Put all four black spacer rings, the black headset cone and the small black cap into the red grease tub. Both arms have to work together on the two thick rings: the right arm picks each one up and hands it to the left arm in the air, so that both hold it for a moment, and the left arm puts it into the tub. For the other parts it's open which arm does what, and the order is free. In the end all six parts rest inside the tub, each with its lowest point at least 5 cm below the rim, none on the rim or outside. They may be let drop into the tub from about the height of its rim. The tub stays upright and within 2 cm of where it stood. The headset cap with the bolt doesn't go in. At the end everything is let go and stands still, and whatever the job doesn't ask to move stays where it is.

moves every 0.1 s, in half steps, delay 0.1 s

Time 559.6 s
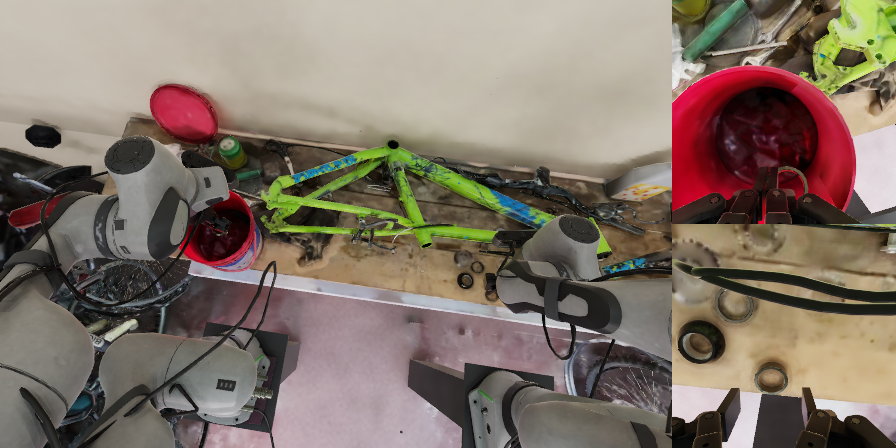C574 R607739276500598479600500498055e604578222 L426698312502600501589499454004e420585200

L493532487497504505495
L493532487497504505495
L495530489
L498522492
L499510496
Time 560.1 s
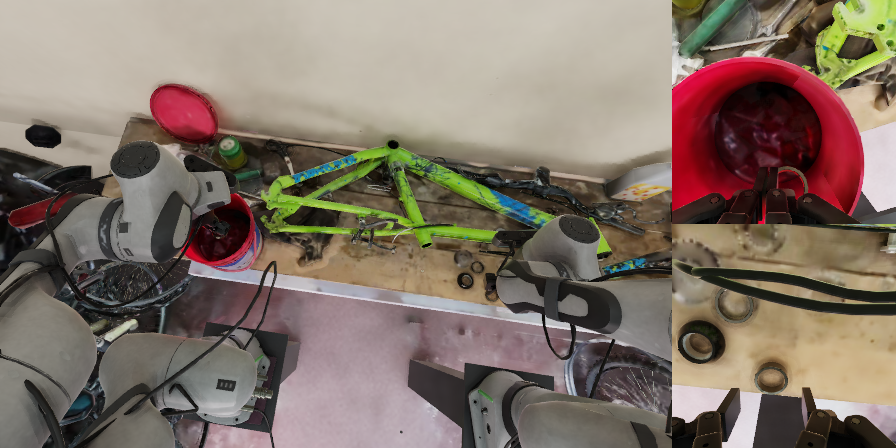C574 R607739276500598479600500498055e604578222 L424701311500600500588500453004e420585201

hold
L502496501
L502496501
L502496501
L502496501
L502496501
L502496501
L502496501
L502496501
L502496501
L502496501
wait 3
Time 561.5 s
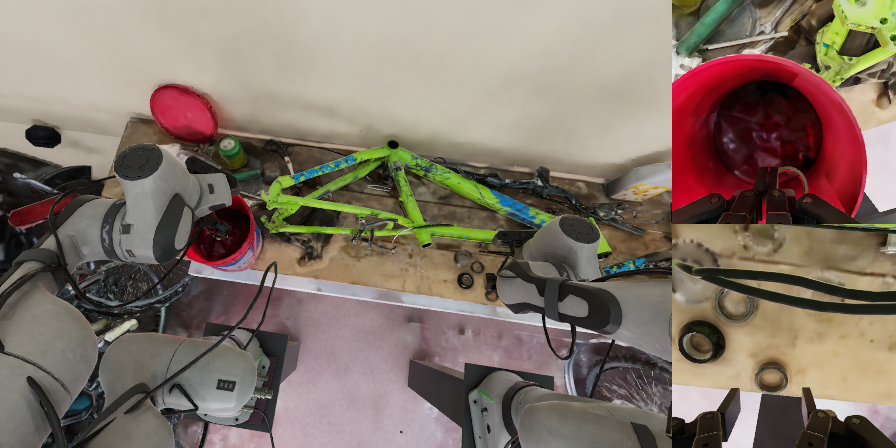C574 R607739276500598479600500498055e604578222 L424702310500600500588500452004e420584202

hold
hold
R500506500 L500500498500500500540
R500512498 L500500498500500500540
R497528497 L500500498500500500538
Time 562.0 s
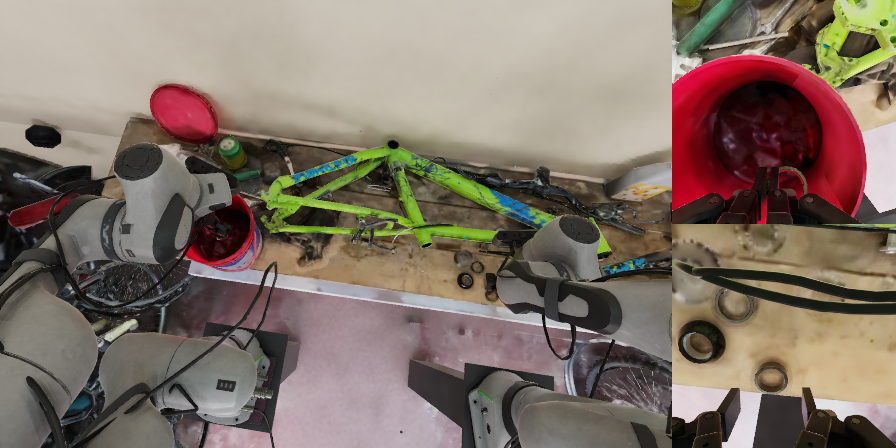C574 R607739276500598479600500498055e604578222 L425702311500600500588500452010e419584202

R497542497 L500500498500500500530
R497552495 L501492498500500498521
R496560493 L504484499500502498513
R497554495496500501490 L517470502500508492500
R497546497496500501490 L528456506501512487500
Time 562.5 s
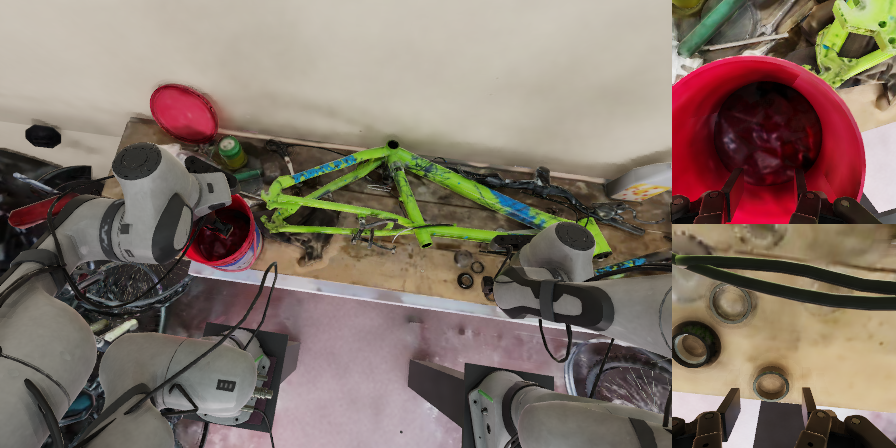C574 R606743275500598480600500498054e604579227 L425701311500600500588500452045e419585201

R498534500498500500492 L554450510503520479500
R499524504 L575448511504526472500
R499518506 L597452512504532466500
R499514506 L610454513505536462500
R499514506 L620460513507538459500
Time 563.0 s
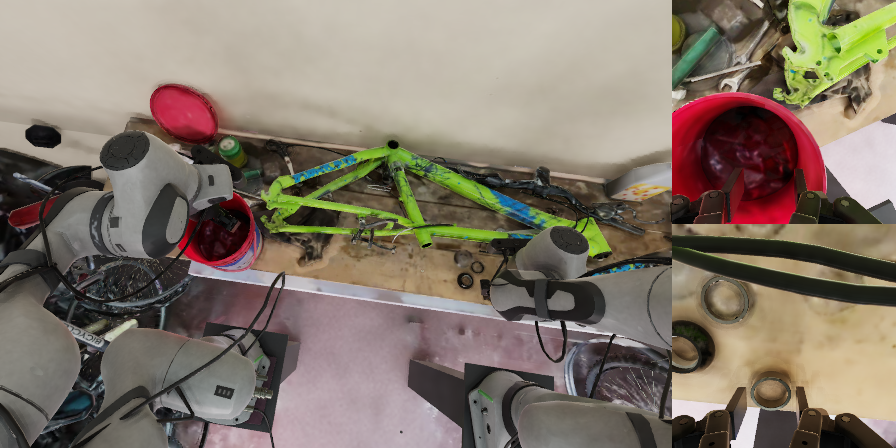C574 R606747274500598480600500498045e605580232 L435693313512599503581492442045e413587199

R499512506 L626464511507540459500
R499510506 L628468511507540459506
R499506506 L628472513509540459506
R501504504498500500460 L628478513509540459508
R500500502500500500460 L626482513509538459500
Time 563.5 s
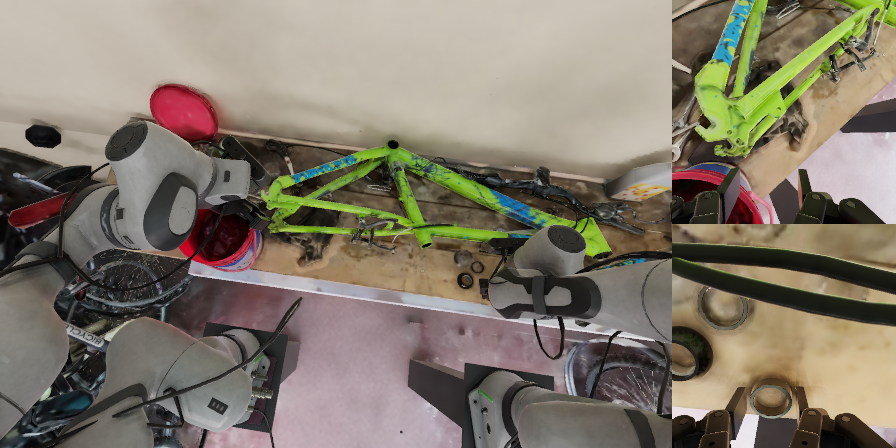C574 R606749274499598479600500498044e605581235 L457686314535594500561477425051e402588203

R500498500500500500460 L628488511509538459508
R500496498500500500466 L628492511511538460500
R500486500500500500466 L629498507511538460507
R499476502500500500466 L628502505511538460500
R486450511499500506490 L623506500510536463505
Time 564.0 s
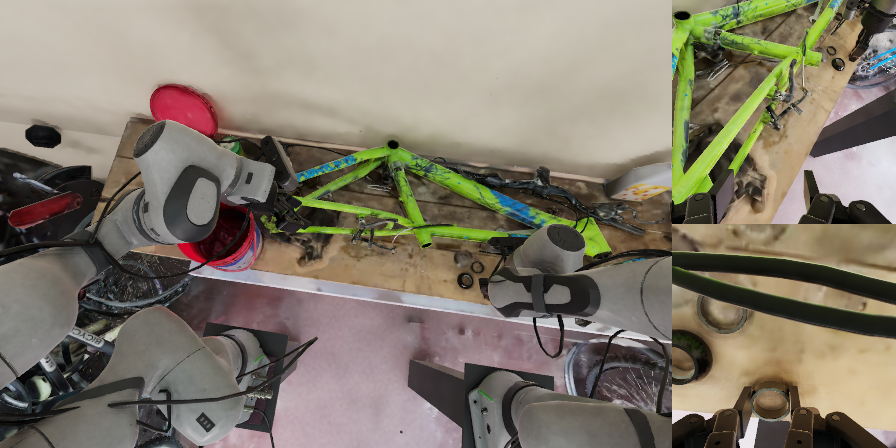C574 R606749275499598479600500498034e605581235 L482683313558581493534469411061e394588216

R473426517497502513490 L619510499510534465500
R440402524496504526490 L614514494513534466500
R413388531496506534490 L611516492513532466500
R379382535494508545490 L602520488513530468500
R352384537494508553490 L596524488511528469500
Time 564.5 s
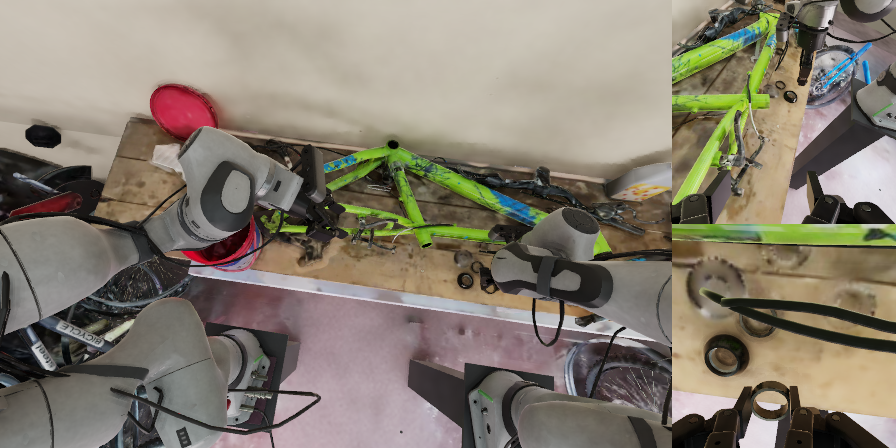C574 R599738280488597477599511493034e603579227 L504684307572566480504468405065e391587236

R333386539493508557490 L580526489511522475500
R323388542494510561490 L568526494510516479500
R321390542492510561490 L548522503509508488500
R321392542492510563490 L533520511508502492500
R323394542492510561490 L518514516507498496500
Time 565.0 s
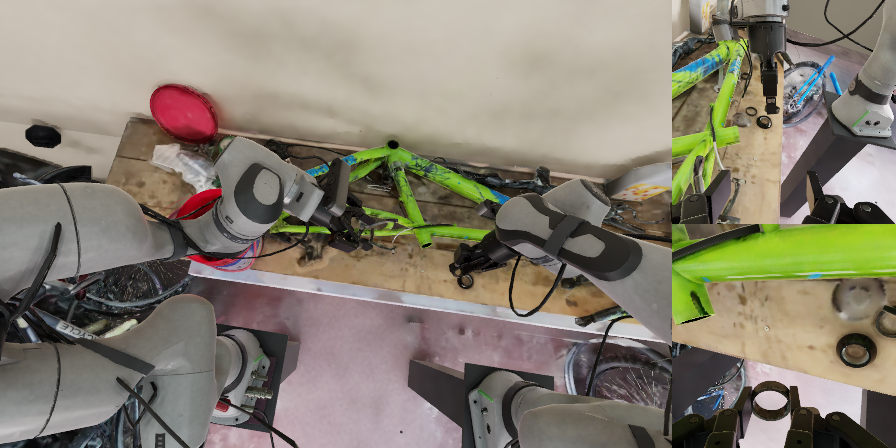C574 R571720289454586476589543483034e602578221 L518687302578555470485470406065e394587252

R325398541492510561490 L508512519508496498500
R329404540491510560490 L503510520508496500500
R331408540491508560490 L501508520506496501500
R350420535493506551490 L499508521506496501500
R370430531494504543490 L499508521506494501500
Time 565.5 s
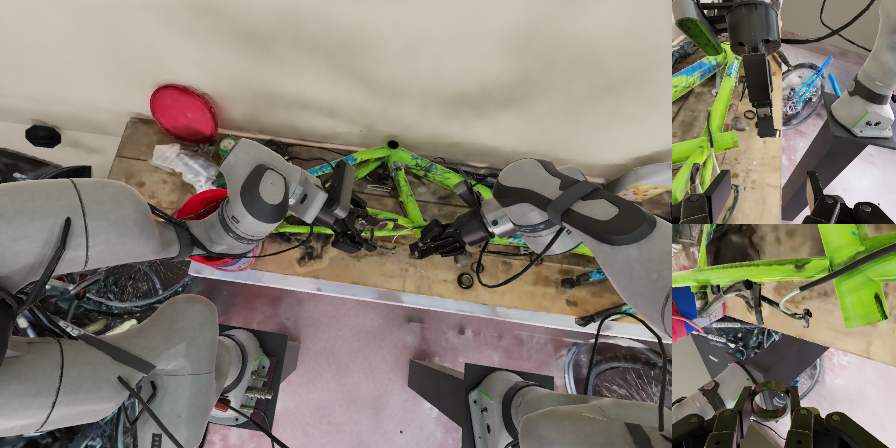C574 R541702297425563478566570473034e600578224 L520688301578555470484472405065e395587254

R406450520495502532490 L500508516504496501500
R435462511497500523490 L500508510
R460474503499498515490 L501504504
R473478498500498510490
R478480495500496508490
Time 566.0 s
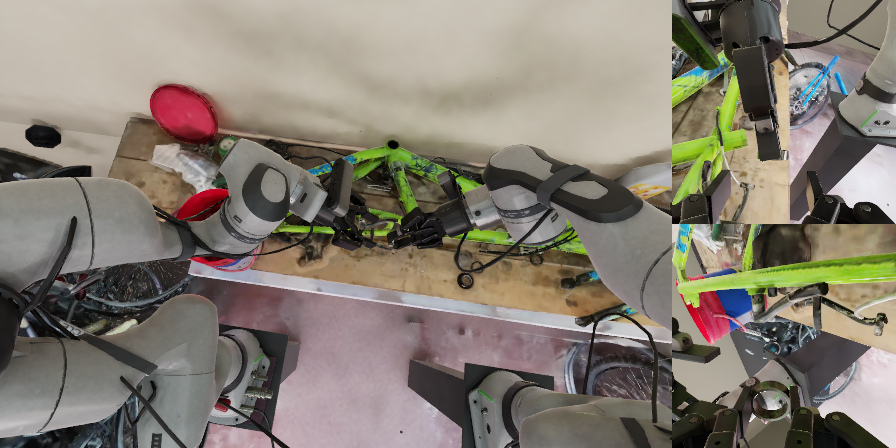C574 R529697301417552479556577469034e599579229 L520689304579555473486474405065e396586254

R478480493500496508490
R478480493500496508490
R480482492500496508490
R482486494501498506490
R489490496
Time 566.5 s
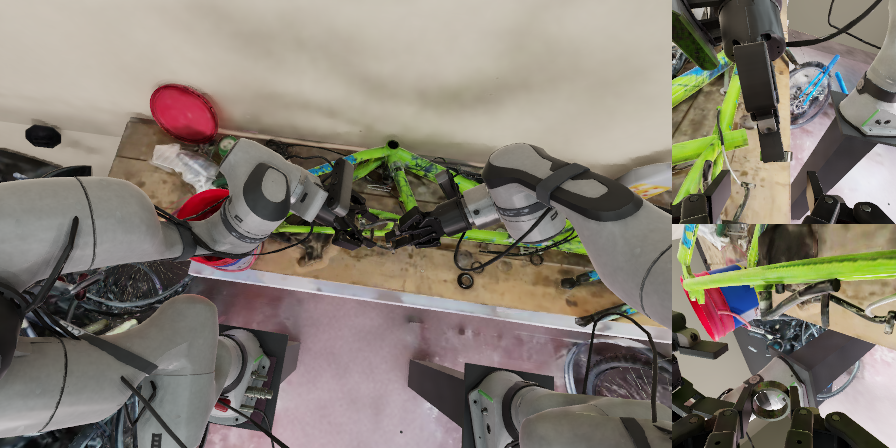C574 R527695301416550478554578469034e599580229 L520689304579556473486474405065e397586254

R495494497
hold
hold
R504498501
hold
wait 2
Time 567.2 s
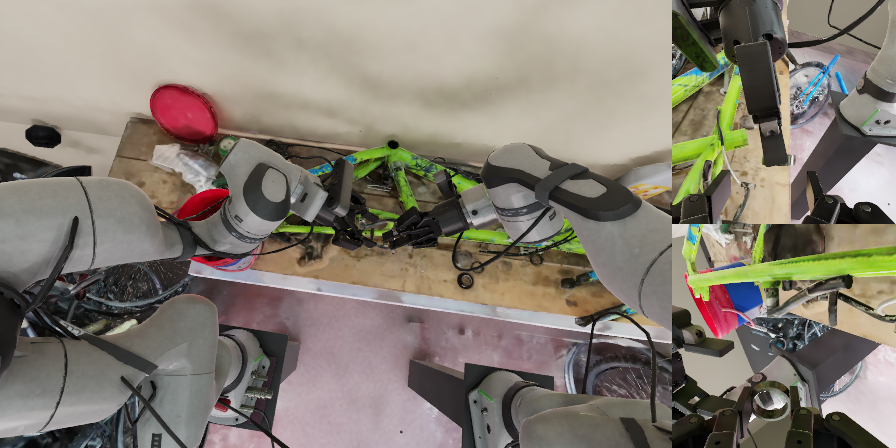C574 R526695301416549478553579470034e599580229 L520689304579556473486474405065e397586254

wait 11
L503504497
L507508494
L520516489
L531526484
L539532483
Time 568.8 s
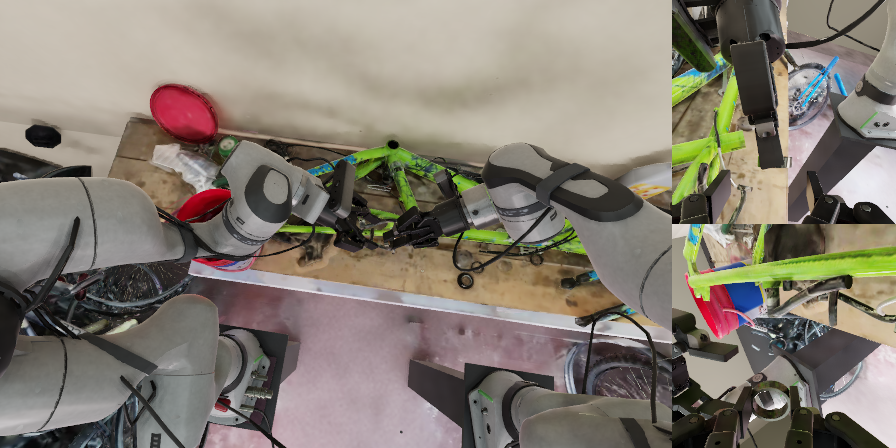C574 R526694301415549478553579470034e599579229 L521689302579555473486473405065e397586256

L541538484
L533536492504502501485
L525530500504502501485
L512520509506502501488
L506512517506500501500
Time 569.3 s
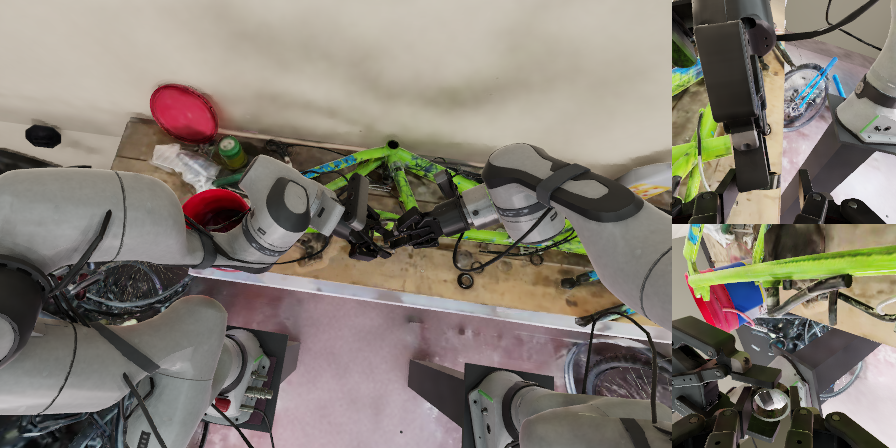C574 R526694300415549478553579470034e599579229 L528694298579555472486471405051e401587262

L502506518506500501460
L502504518506500501460
L502504518506502501460
L503504512504502499460
R501502504 L504504507502504500465
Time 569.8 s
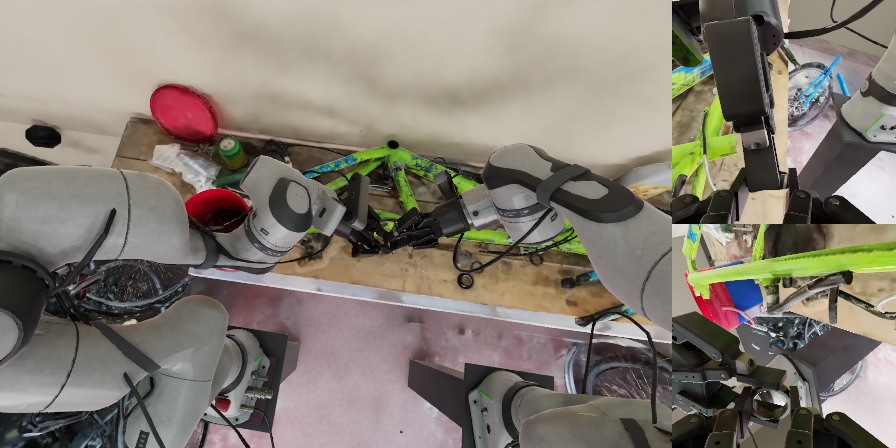C574 R526694300415549478553579470034e599579229 L528695299579555473487473405034e402587263

L501504506502502500465
L501504506502502500465
R496500499 L499502504
R496500499
R495500497
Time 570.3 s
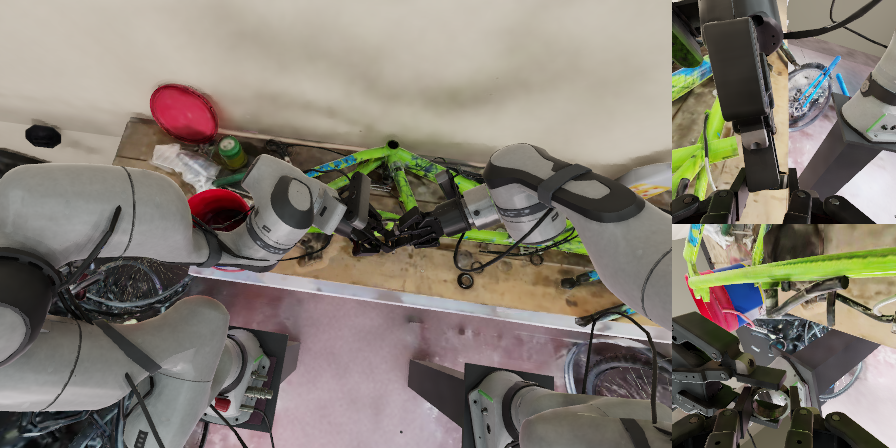C574 R527694301415549479553579470034e599579229 L529695300579555473486474405034e403587263

R495500497
R495500497
R495500497
R495500497
R495500497
R495500497
R495498497
R495498497
R495498497
R495498497
R495498497
R496498499499498502522
R496498499499498502522
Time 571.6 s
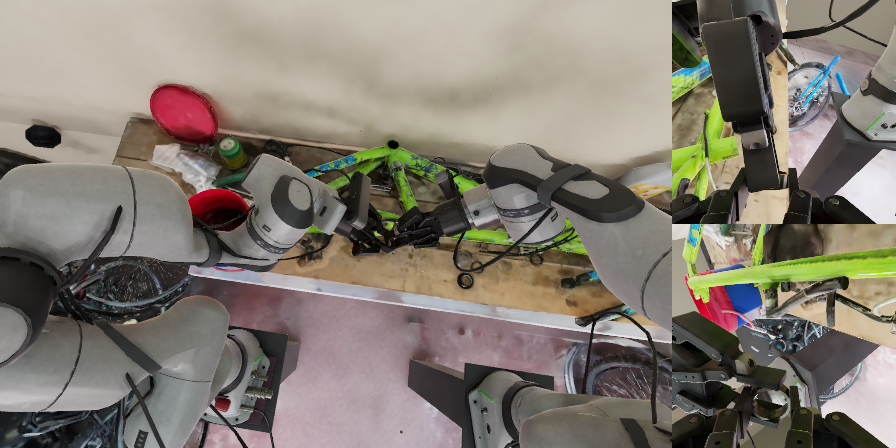C574 R527695301416549479554579470034e599579229 L529695300579555473485474405034e403586263

R496498499499498502522
R500500502500500500516
R514496507500502500507 L501498496
R525490511 L501496496
R542480511 L501496496
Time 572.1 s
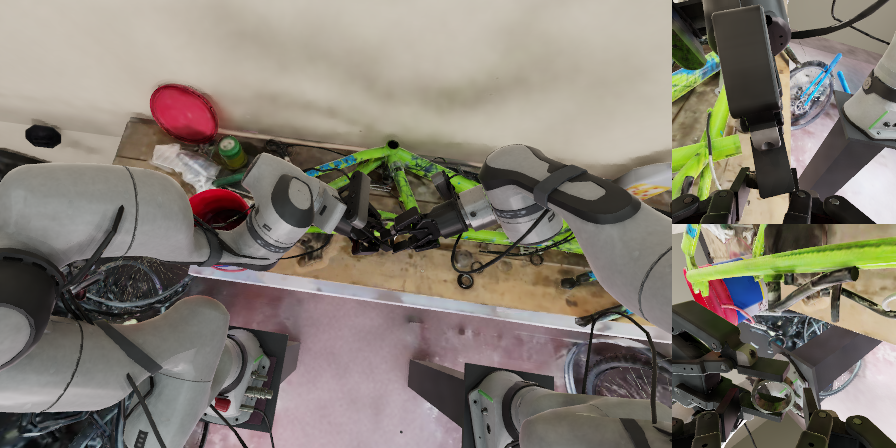C574 R525694299416549477554579471056e599579228 L528696300579556473486475404034e404586263

R558468509 L501496496
R581464506501502496500 L493492497
R597462504504502493500 L485486499
R620474496510502483500 L461474507500500500490
R637488490515502476500 L439462512
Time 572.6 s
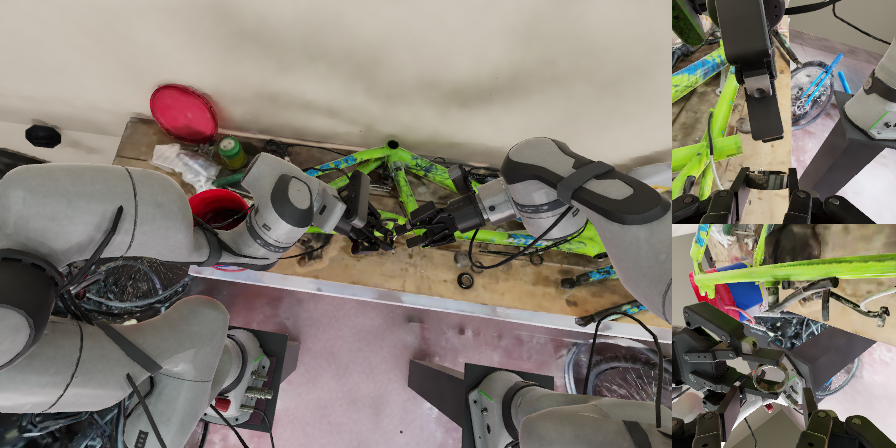C574 R535690302416550478555579472056e601578225 L528695301579556474486475404034e403586261

R657510479519502467500 L402456519501502506490
R671526474523504460500 L374452521504502507490e422508385
R682544472528504454500 L346458520507502513490
R686554471532504451500 L331464515511502514490
R688560470534504451500 L321476507512502516490
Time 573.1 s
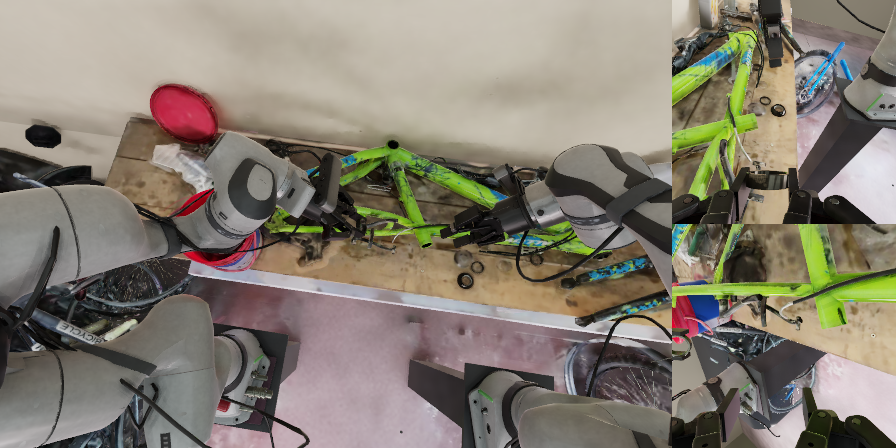C574 R563693300429569485571568480056e604577213 L509689308575561475486478403034e395586246

R686564471534502453500 L318482502514502517490
R686568469534500453500 L315490498515502519490
R686572469534500451500 L314496494515502519490
R684578471536498451500 L313504493517502521490
R682580472536498451500 L315510492517504521490
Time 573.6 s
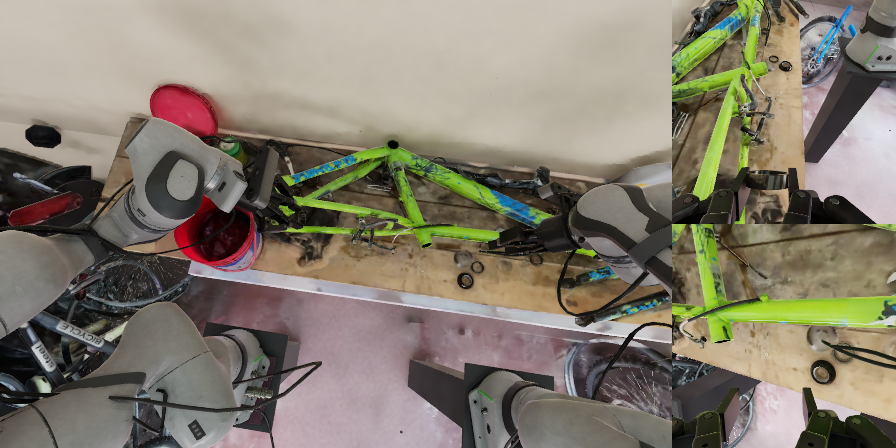C574 R597705298453588501588547490056e604577203 L474687312567571481487486402034e388589223

R673582474532498451500 L319518491519506520490
R667582475530496452500 L323526490517506519490
R647580480527496457500 L334536492517506519490
R632582483521496460500 L342542494514508517490
R608578489517496467500 L373550493512508516490
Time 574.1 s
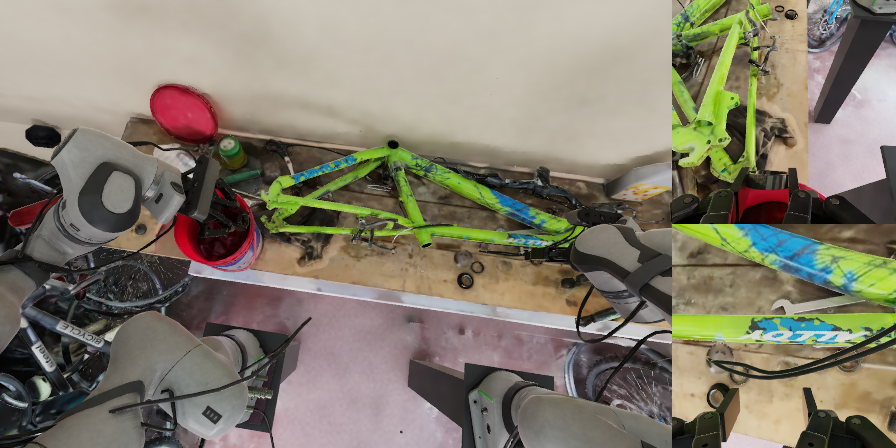C574 R626719295480596520598522496056e605577204 L441692312558580489488495401034e390593208

R587574494514496472500 L398556493510508514490
R568570500509496475500 L433552493505506511490
R558566503507496476500 L454546498504506509490
R547562509505496478500 L471534501502506508490
R544562514503496479500 L482524500502504508490
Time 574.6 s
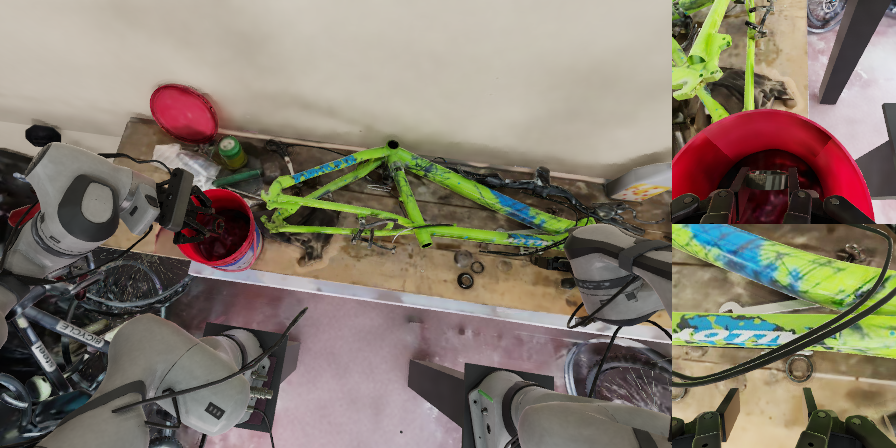C574 R637729295492595530599510497056e609577218 L427699311555583492487499401034e391593206

R541560515502496481500 L486516501502504508490
R538558514498496482500 L488512501501504506490
R535550508496496484500 L490510500503504505490
R530540505495496487500 L490510502503504505490
R525528500495498489500 L492508502501504504490
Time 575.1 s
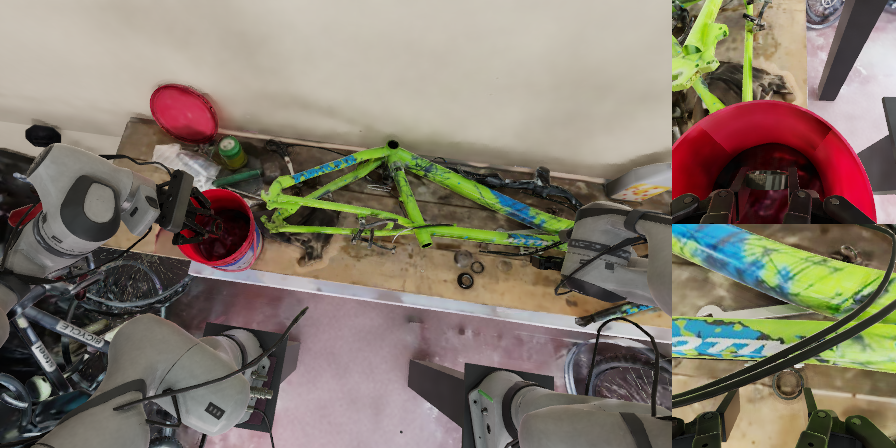C574 R639737298497594533600504497056e608581233 L426701311554584492486499401034e392592208

R522518497496498491500 L496506499
R519510495496498493500 L498504499
R519506493496498493500
R517506492496498493500
R516506490496498493500
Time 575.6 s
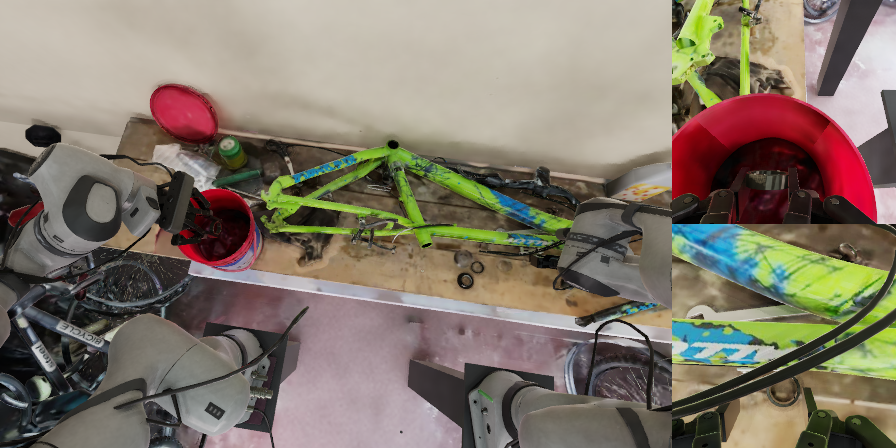C574 R640739299498595532600503498056e607582238 L425702311552585491485499401034e392591208

R516506490497498495500
R513504493
R509502496
R506500499
hold
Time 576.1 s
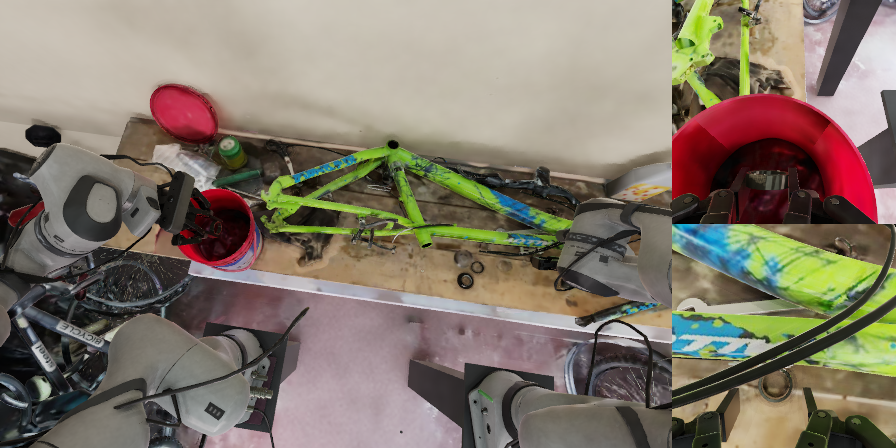C574 R642740298500595531600501499056e608583239 L425702311552585491485499401034e392591208

hold
hold
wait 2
R499504502 L502500500500500500522
R499510502 L502500500500500500522
R497524507 L502500500500500500522
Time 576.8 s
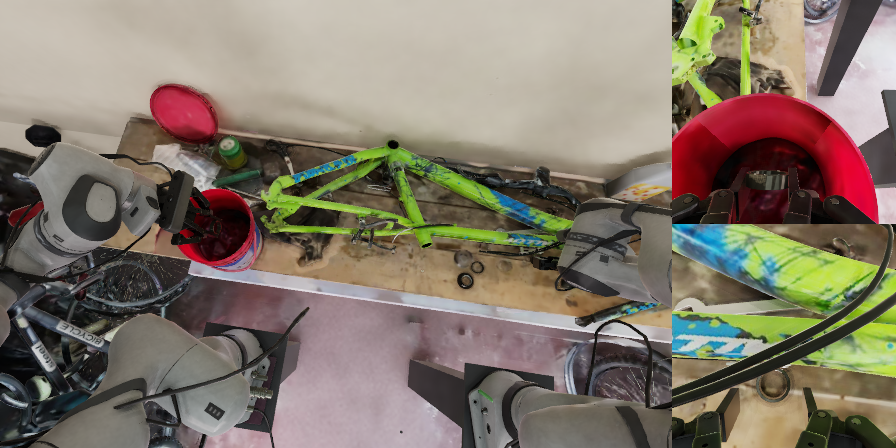C574 R642740298500595531600500499056e608583240 L425702311552585491485499401038e392591208

R498536511 L502500500500500500515
R499544513 L502492501500500500507
R497548515 L500484502
R497540515500500502489 L510468508499500496500
R497530513500500502489 L522454513499500494500
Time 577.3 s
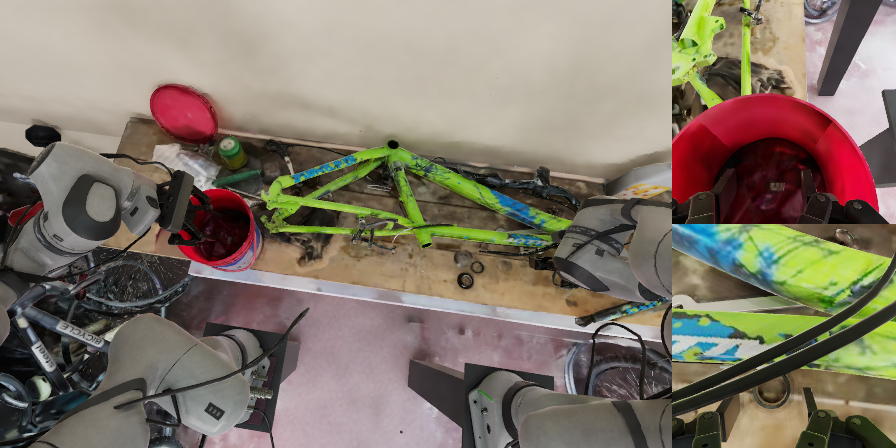C574 R642745298501595531600499498055e607586245 L425701312552585492485500401057e391591209

R496520511502500501492 L548444520498500490500
R496512511 L572440526497498486500
R496506509 L597444529494498483500
R496504507 L612448531493498481500
R494502508 L625456532493498481500
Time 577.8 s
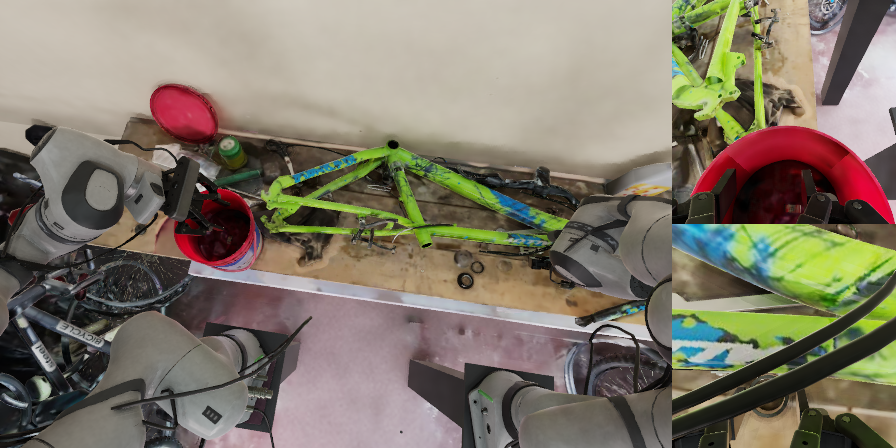C574 R643748299502595530600498498045e606588249 L434694316556582492484501401057e389592211

R493504506 L630460535493496481500
R493502504 L631468535493496481500
R497502503 L631474533493494481500
R498502500500500502460 L630480529494494483500
R498502500500500500460 L630486527492494483500
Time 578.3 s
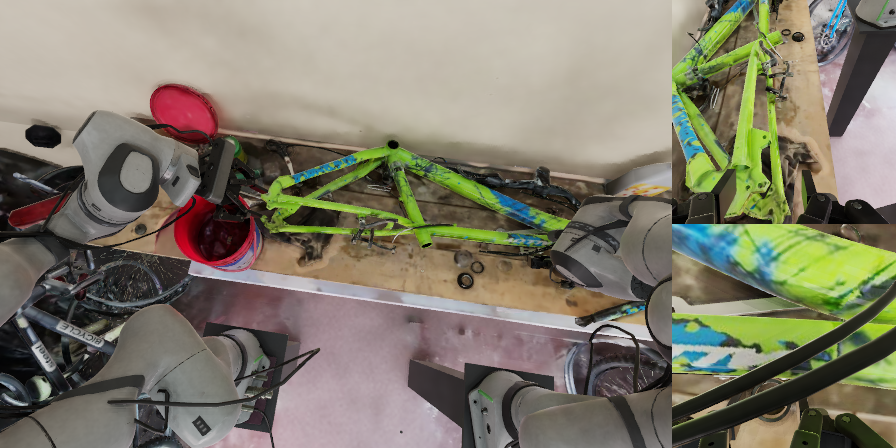C574 R642748300501595531600500498044e607588249 L457687322566575490483502402057e385592221

R500500498500500500460 L631490523492494483500
R500498498498500500466 L631494523492494481500e500494588
R498486490499500502466 L632496518492494481505e503496592
R496474482499500504466 L631496516492494481505
R479460462500502516490 L633496514492494483506
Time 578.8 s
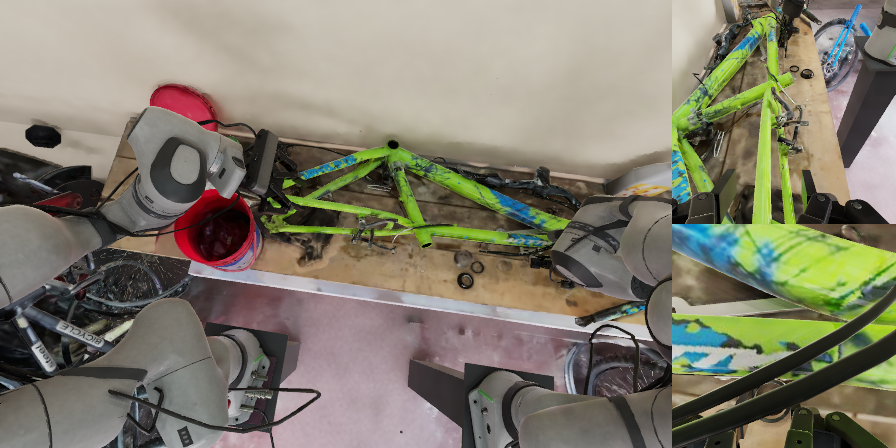C574 R642748300500595531600500498034e607587248 L482686325574566488483501402059e385591236

R463444441503504528490 L630496513494496485500
R428434431507508546490 L630500511495496487500
R401426427509510557490 L629502507497496488500
R374418443512512567490 L628504505498496492500
R357414460511512571490 L628506501
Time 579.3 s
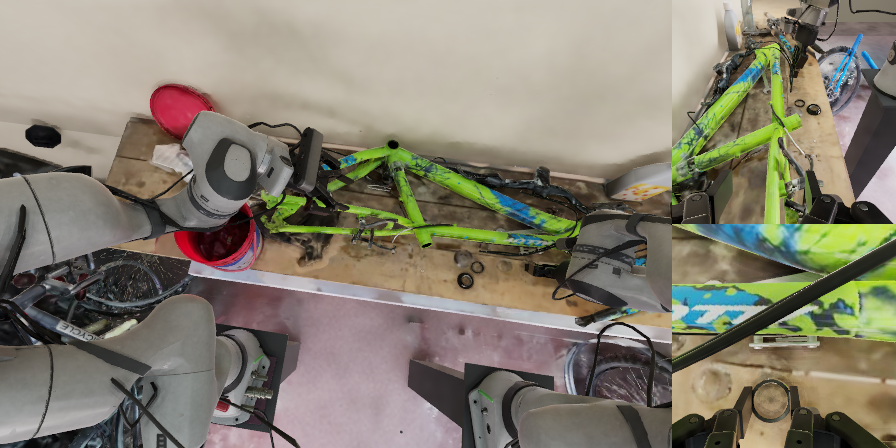C574 R633743292481593531598521496034e610582237 L508685325580559486483500401062e388591254

R350410484511512573490 L625508499
R350412500509512574490 L623510500
R354410516506512570490 L619512499e573502582
R359412523504510569490 L615512498e573506575
R360410535502508559490 L606510496
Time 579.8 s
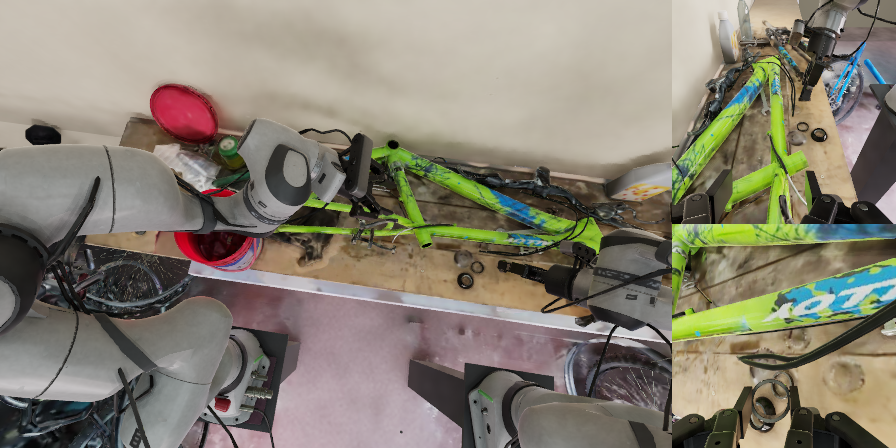C574 R606730293444573540577563493034e611578221 L532686322580558486483501402062e399592270

R361406545501508549490 L600508495498494500500
R360400560500508533490 L583510497496494499500
R356394569497504521490 L570512500496492499500
R357386575496502511490 L548510503496492499500
R366382579495502505490 L532508507496492499500
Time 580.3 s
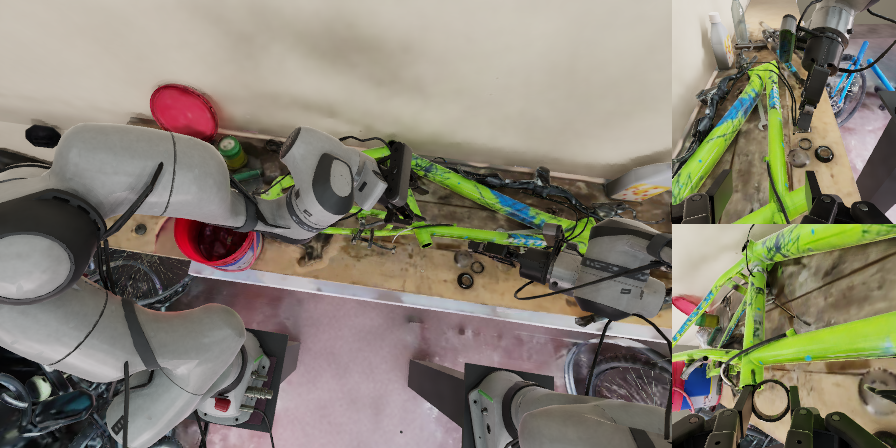C574 R581714304428554543557582493034e609577217 L549688319580559486482502402062e410593280

R392392573 L516504508495492497500
R411402566495504497490 L506500509495492497500
R443430546497506497490 L500498508493492497500
R466454531497506497490 L500498508493494497500
R487478513495506497490 L499498506493494497500
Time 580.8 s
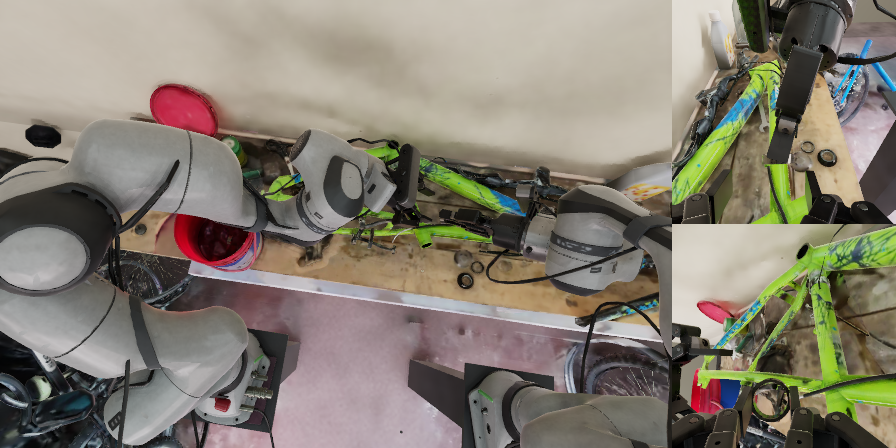C574 R560696317426552542556583494034e606576209 L552689319580559487482502402062e413594283

R499492502495506497490 L499498506495494497500
R504496499495506495490 L500498502495496497500
R505498497495506495490
R503498497495504495490
R503498495495504497490
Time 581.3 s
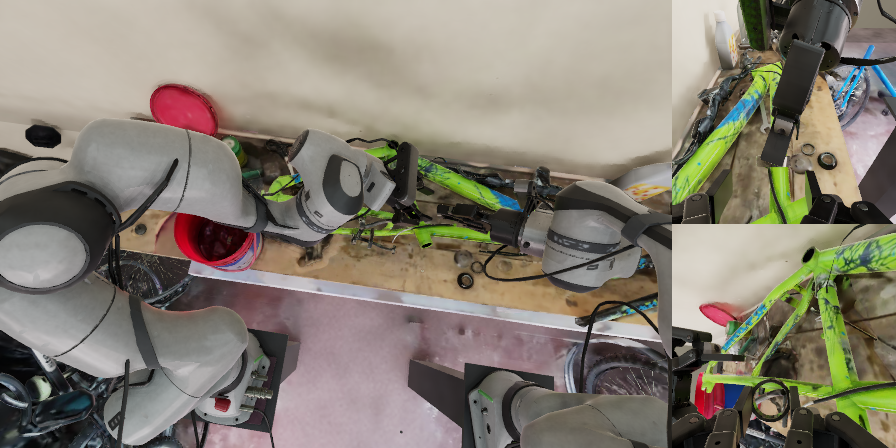C574 R559695319426553543556583493034e606576208 L552689320581558487485499401062e413594283

R501496496
R501496496
R503496495
R503500495
R503502493
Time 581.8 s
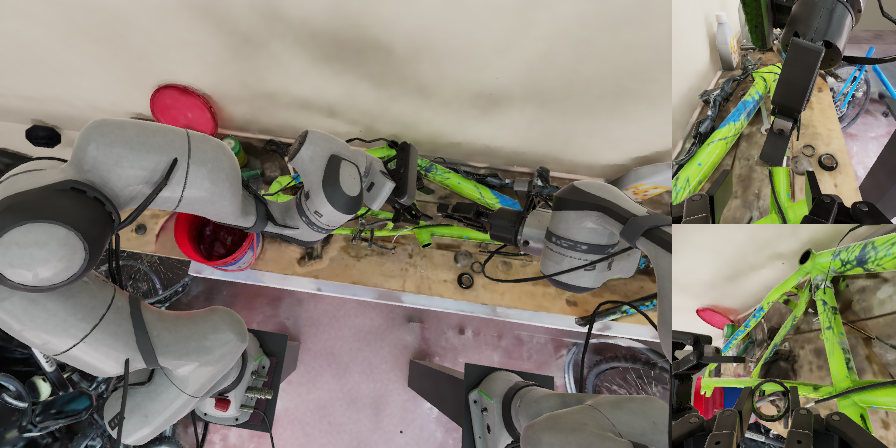C574 R559694319428554543556582491034e605576207 L552689320581557487485499401062e413595283

R503504493
R503504493
R503504495
hold
hold
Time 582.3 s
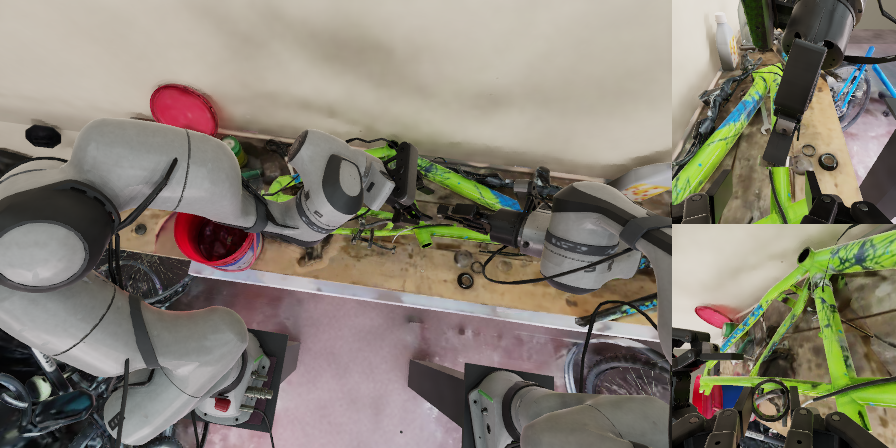C574 R559694318428555543557582491034e606576207 L552689320581557487485500401062e413595283

hold
hold
L504504499
L509508496
L521516493
L535524490
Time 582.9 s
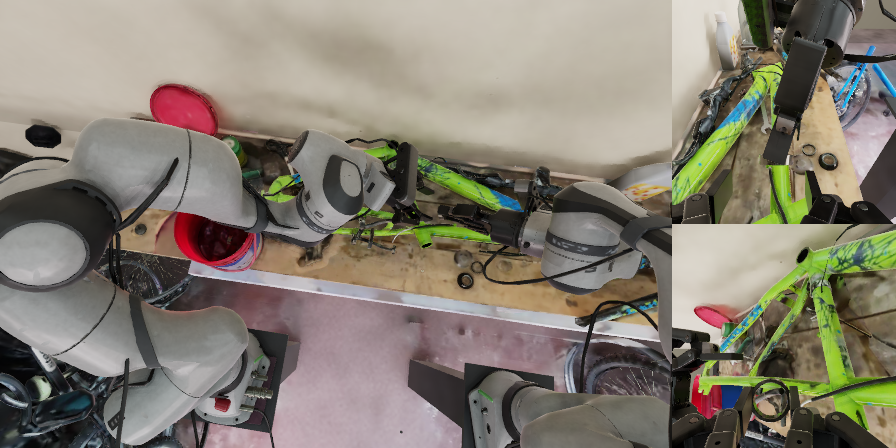C574 R560694318428555543557582491034e606576207 L553690320581558487485500401062e413595284

L545528489
L549528491
L542522494500500498487
L535514500499500496487
L522506505499500496490
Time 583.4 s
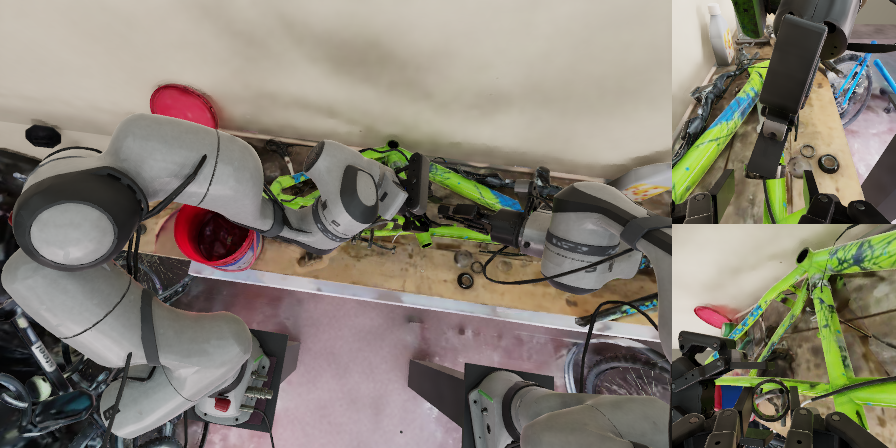C574 R560694319428555543557582491034e606576207 L559695317580559487484500401055e419598289

L514500507
L508496506500498498460
L508496506500498498460
L507496504500500498460
L507496503500500498463
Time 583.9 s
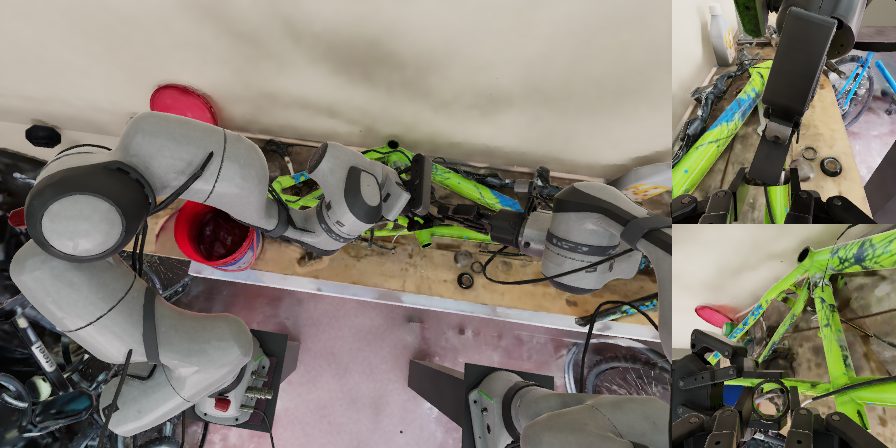C574 R560694318428554543556582491034e606576207 L560696317580558488485500401036e420600292

L506496501500500498465
L506496501500500498465
L506496501500500498465
L504496501
L504496499
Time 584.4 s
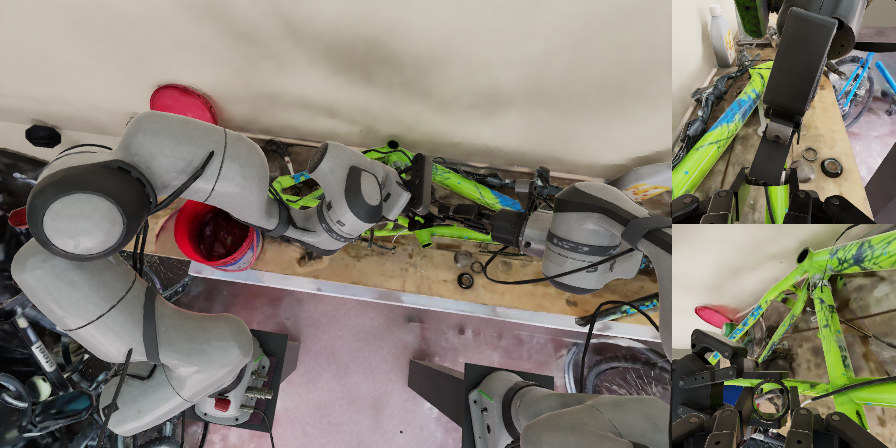C574 R560694318428554543556582491034e606576207 L561696318581558488485500401035e420601292

R496500499 L504496499
R496500499 L504496499
R496500499 L502496500
R496500499 L502496500
R496500499 L502496500
R496500499 L502496500
R496500499 L502496500
R496500499 L502496500
R496500499 L502496500
R496500499 L502496500
R496500499 L502496500
R496500499 L502496500
R496500499500500500522 L502496500
R496500499500500500522 L502496500
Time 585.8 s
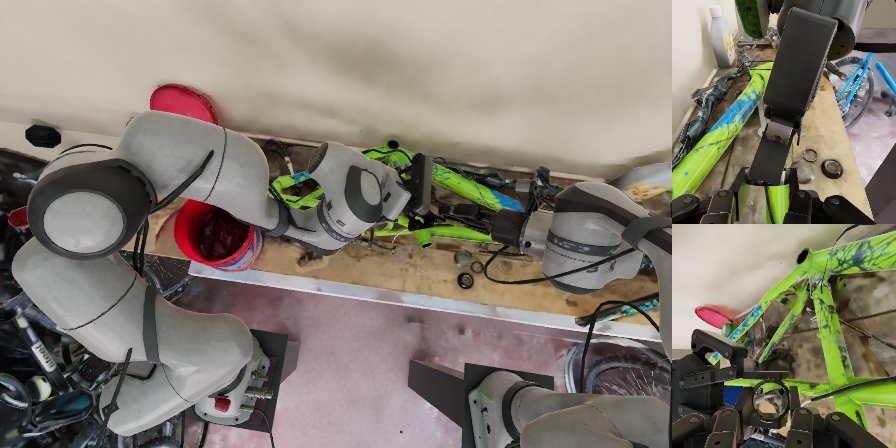C574 R560694319428554543556582491034e606576207 L561696318581558488485500401035e420601292

R496500499500500500522 L502496500
R498500500500500498516
R511496502500502498507 L492508500
R521490501 L490510500
R538480497 L490510500
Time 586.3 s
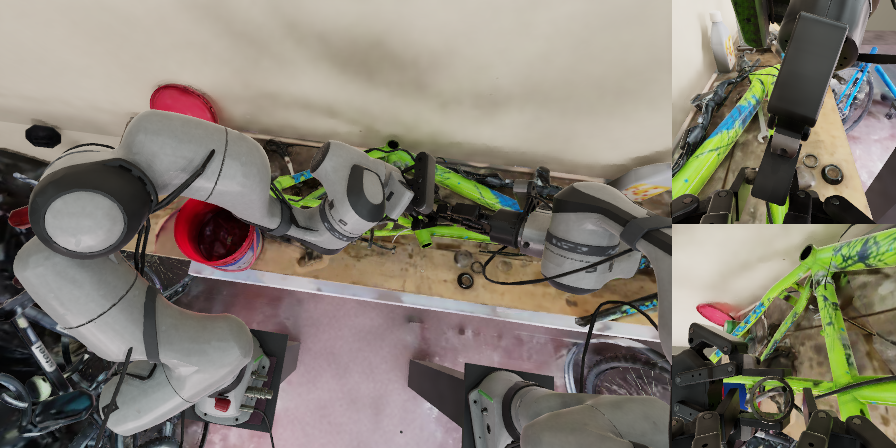C574 R559694318427554542556582492056e606577206 L563695318581557487485500401035e420601293

R554470495 L490508500
R578472490496502491500 L482504500
R591474485492502485500 L476496502
R603500476483502473500 L452482505
R607522467477504462500 L432466508
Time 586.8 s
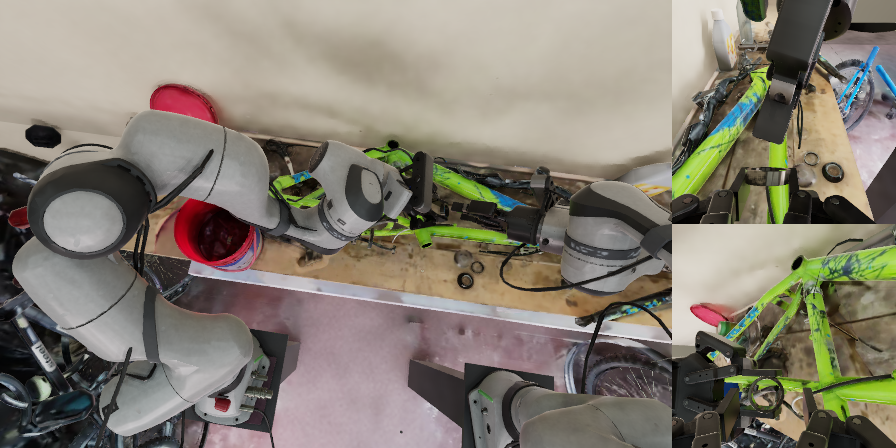C574 R568691318430559540561579491056e607577201 L561695318581557488486500401035e418601291

R607556456470504450500 L398456514
R603578449467504440500 L371458518499504504490
R593596441465504436500 L341470525500504508490
R586604439464504433500 L325482525500504510490
R578612439466504432500 L311494520500504510490e404468373
